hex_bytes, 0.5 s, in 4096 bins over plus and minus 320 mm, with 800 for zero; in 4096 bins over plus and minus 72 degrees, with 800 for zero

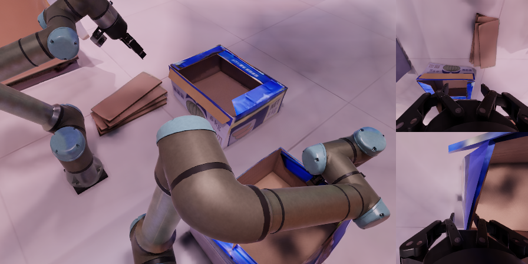R 412 838 483, -7 98 19, -80 6 -60, 55. L -229 583 892, 36 88 31, -64 -1 77, 88. Camera 1009, 0 76 64, 100 0 0

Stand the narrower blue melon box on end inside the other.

7FF80180380580280DD39800800800800800800000
